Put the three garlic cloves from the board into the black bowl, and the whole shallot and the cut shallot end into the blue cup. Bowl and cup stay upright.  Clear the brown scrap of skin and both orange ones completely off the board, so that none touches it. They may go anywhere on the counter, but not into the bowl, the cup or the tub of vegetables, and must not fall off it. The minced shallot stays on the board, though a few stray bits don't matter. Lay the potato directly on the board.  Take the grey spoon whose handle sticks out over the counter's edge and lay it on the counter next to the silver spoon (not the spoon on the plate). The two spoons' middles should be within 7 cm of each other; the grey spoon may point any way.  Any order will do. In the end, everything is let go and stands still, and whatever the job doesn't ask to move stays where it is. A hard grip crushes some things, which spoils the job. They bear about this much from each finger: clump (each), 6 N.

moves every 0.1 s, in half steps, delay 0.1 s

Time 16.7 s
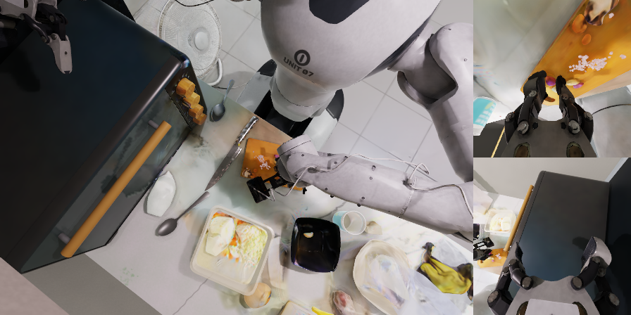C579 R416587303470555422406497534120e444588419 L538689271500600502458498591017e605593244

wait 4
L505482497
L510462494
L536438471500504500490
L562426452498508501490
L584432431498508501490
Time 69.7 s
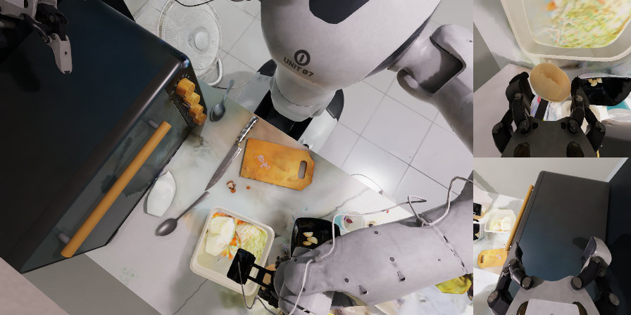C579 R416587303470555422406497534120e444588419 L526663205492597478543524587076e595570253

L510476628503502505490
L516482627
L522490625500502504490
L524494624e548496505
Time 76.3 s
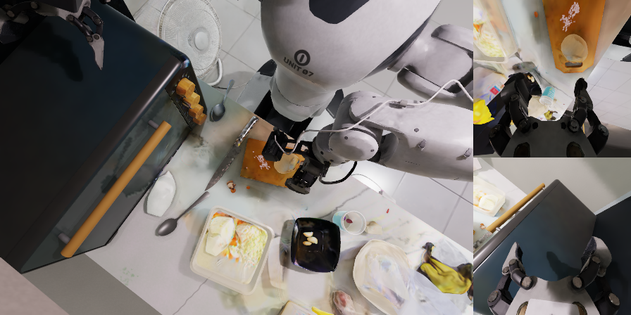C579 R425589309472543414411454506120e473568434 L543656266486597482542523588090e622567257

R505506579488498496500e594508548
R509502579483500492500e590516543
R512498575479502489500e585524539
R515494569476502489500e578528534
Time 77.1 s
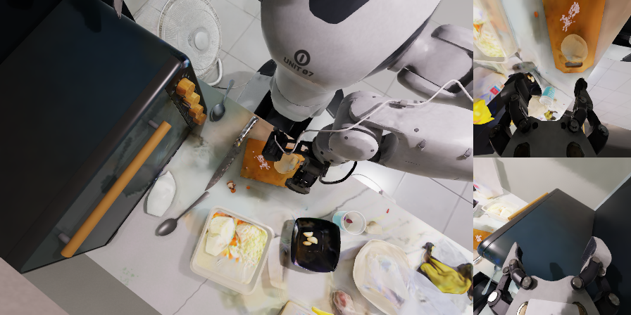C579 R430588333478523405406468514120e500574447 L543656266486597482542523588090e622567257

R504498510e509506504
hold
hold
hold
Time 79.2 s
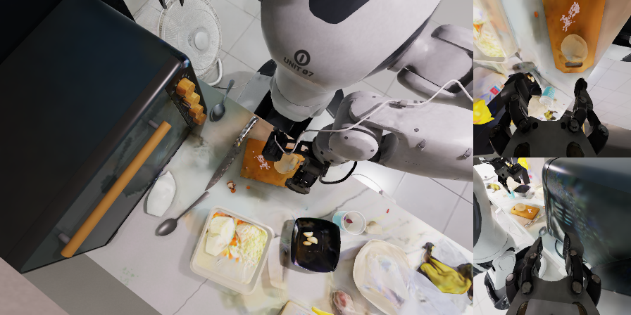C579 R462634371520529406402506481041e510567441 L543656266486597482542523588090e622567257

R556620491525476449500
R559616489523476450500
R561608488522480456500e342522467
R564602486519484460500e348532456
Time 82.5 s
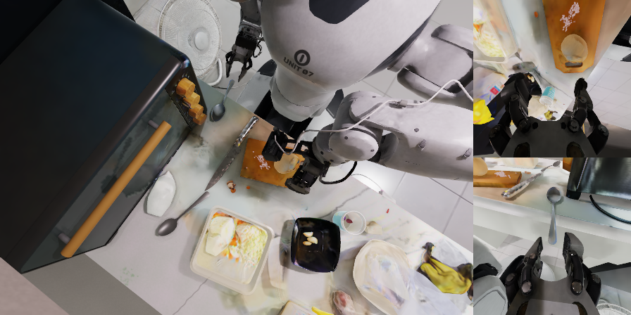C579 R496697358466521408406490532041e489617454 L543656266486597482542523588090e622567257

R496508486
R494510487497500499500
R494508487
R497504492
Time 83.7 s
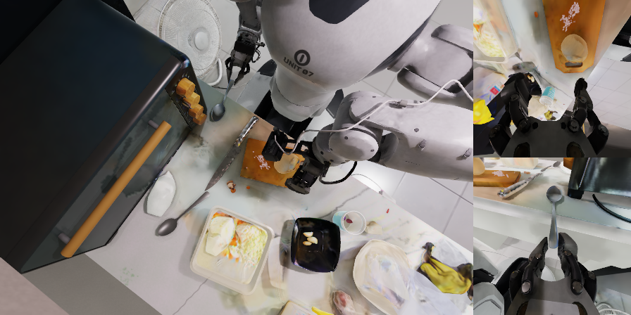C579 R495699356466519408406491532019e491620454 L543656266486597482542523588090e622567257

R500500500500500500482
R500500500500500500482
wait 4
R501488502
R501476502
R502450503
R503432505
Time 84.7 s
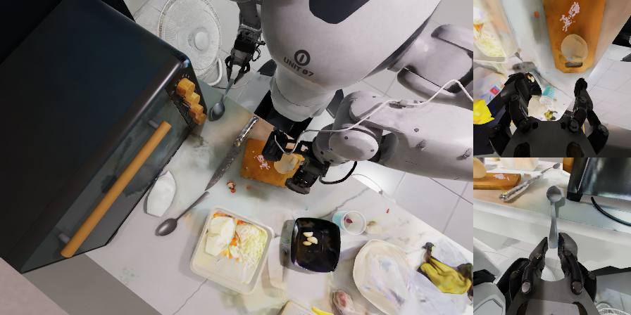C579 R495694356466519408406491533019e488617454 L543656266486597482542523588090e622567257

R501424478495496496490
R496426453493492493490
R489446418488488489490
R486468395486486485490e483544492
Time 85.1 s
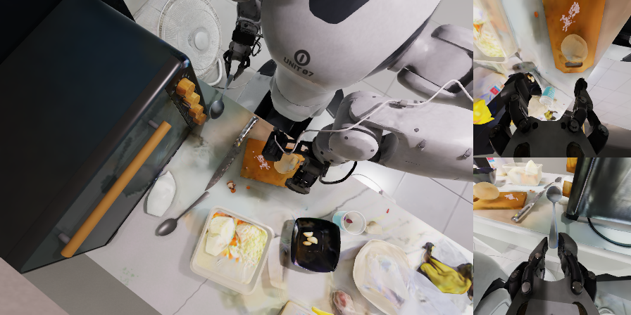C579 R495681348472518406404497528019e482613452 L543656266486597482542523588090e622567257

R481474382482486486490e497572492
R477472380478488488490
R479478379488496496490
R479482379498502501490
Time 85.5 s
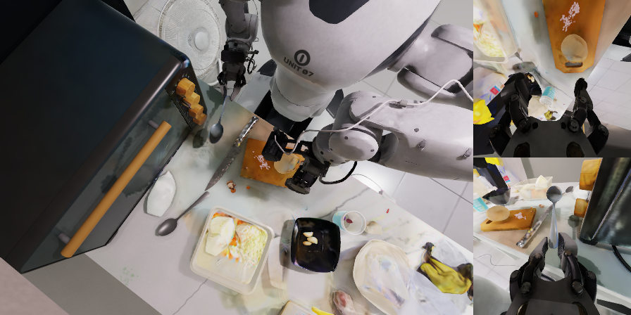C579 R492679325481512403402508520019e481628449 L543656266486597482542523588090e622567257

R483480379500506500490
R483480379498506501490
R485482377498506501490
R482486377500504500490e542626405
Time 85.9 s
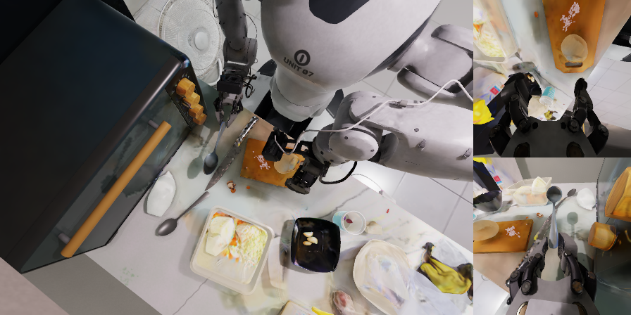C579 R489679302477516404403507524019e487652438 L543656266486597482542523588090e622567257

R479486379502506499490e543614391
R472488380504512500490
R471490381508514497490
R470490380508516495490
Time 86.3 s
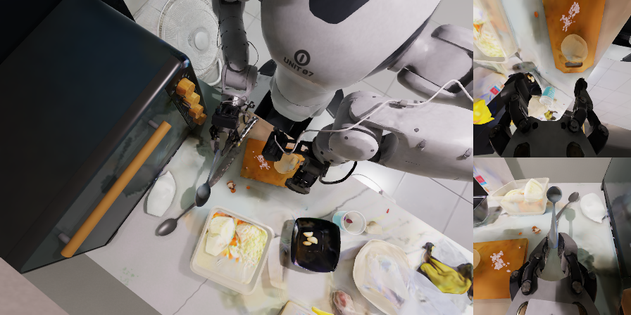C579 R485679279471522407405506531019e494672415 L543656266486597482542523588090e622567257

R470492384510516496490
R475494388510514496490
R484498411515514493490e530518375
R492500430518512491490e531506391
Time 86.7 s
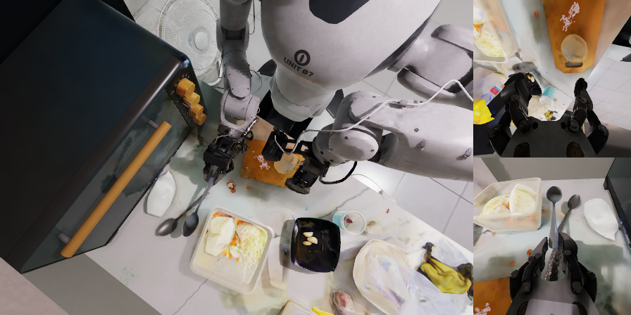C579 R480680259462533413409506542019e498680390 L543656266486597482542523588090e622567257

R497500454514508492490
R496498472508506495490
R497500488505504497490
R499498494
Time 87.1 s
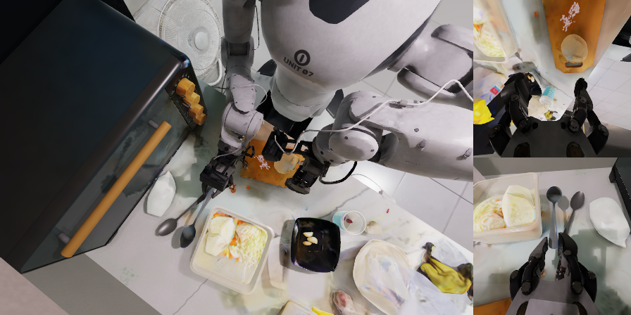C579 R479681253460541418411506546019e501681378 L543656266486597482542523588090e622567257

hold
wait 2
R502508496503504498490
R503516493507508496490
R506518491507508496490
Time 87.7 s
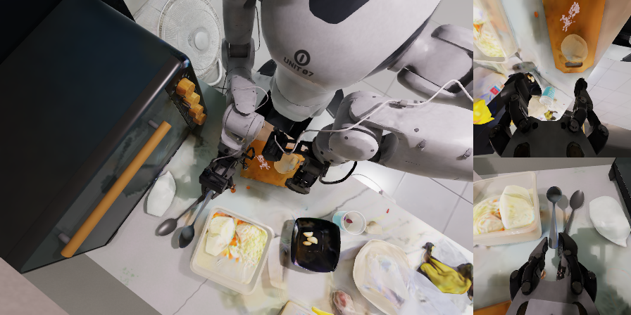C579 R479682252458544420413506549019e502680375 L543656266486597482542523588090e622567257

R505514492505508497490
R505514492505506497490
R503512493505502497490
R501512494505502497490
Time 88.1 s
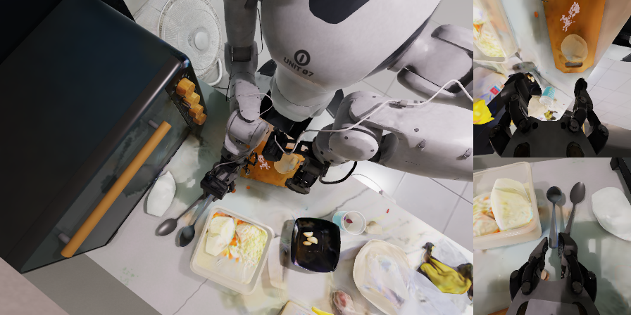C579 R480685251456548424415506553019e504680372 L543656266486597482542523588090e622567257

R499512494505502497490
R498508497
hold
hold
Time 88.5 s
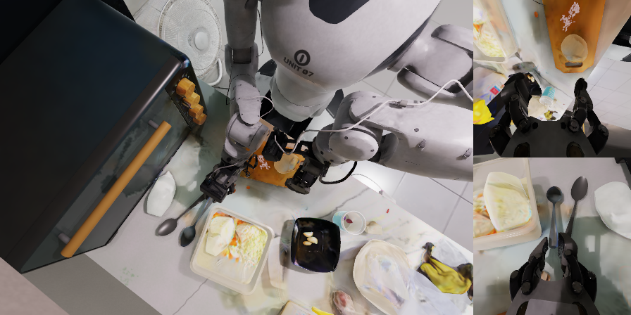C579 R480687250456550425416506554019e504679370 L543656266486597482542523588090e622567257

hold
R500500500500500500514
R500500500500500500508
R500500500500500500506
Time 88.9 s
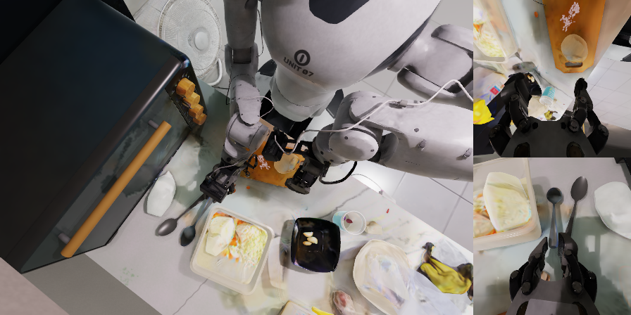C579 R480687250456550425416506554027e504679370 L543656266486597482542523588090e622567257

hold
hold
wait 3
R504492507498498501500
R508486514495496503500
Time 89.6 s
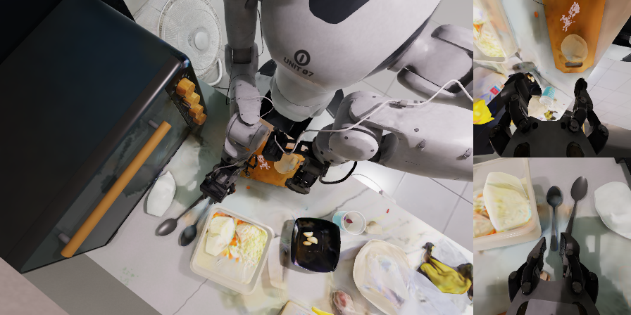C579 R480686250456549425416507553026e504680372 L543656266486597482542523588090e622567257

R515474531488492507500
R518468548483490511500
R511468564477484512500
R507474571476478510500
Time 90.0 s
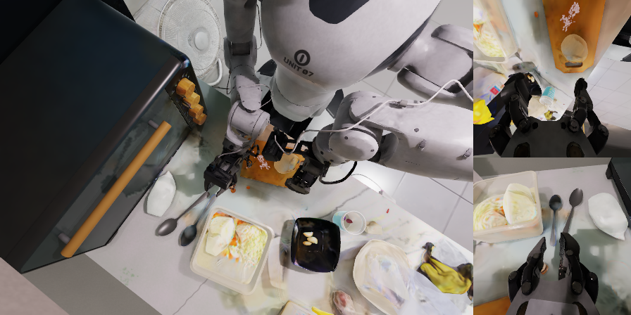C579 R483678257460536416411507546026e502680385 L543656266486597482542523588090e622567257

R505482584480478513500
R510482588483480515500
R518490581491482513500e486466613
R520494573496486512500e494464596
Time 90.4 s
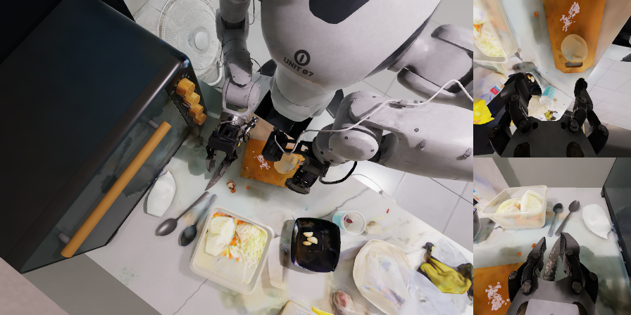C579 R484674273470521407405503531026e496677406 L543656266486597482542523588090e622567257

R516498552497492507500
R512500535499494506500
R506500517
R503502508
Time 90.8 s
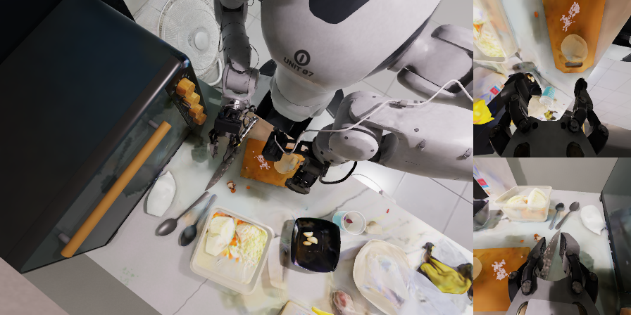C579 R487673280473518405404500527026e495672417 L543656266486597482542523588090e622567257

hold
hold
hold
hold
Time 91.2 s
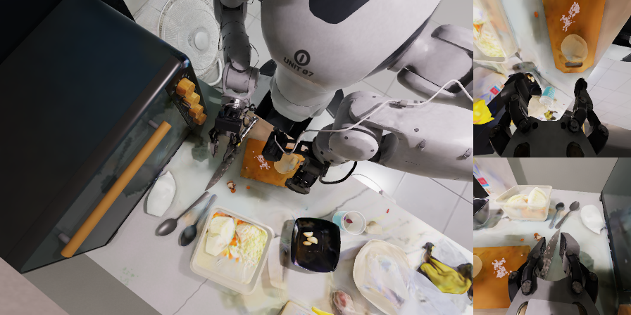C579 R487673280474518405404500527026e495672418 L543656266486597482542523588090e622567257

hold
hold
hold
hold
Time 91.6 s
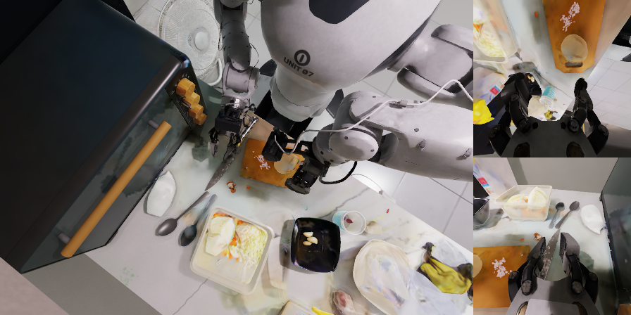C579 R487673280474518405404500527026e495672418 L543656266486597482542523588090e622567257

hold
hold
hold
hold
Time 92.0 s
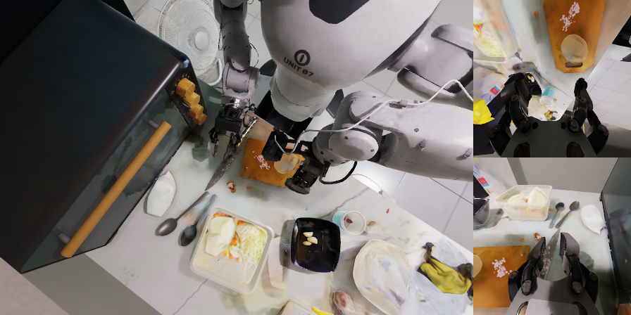C579 R487673280474518405404500527026e495672418 L543656266486597482542523588090e622567257

done
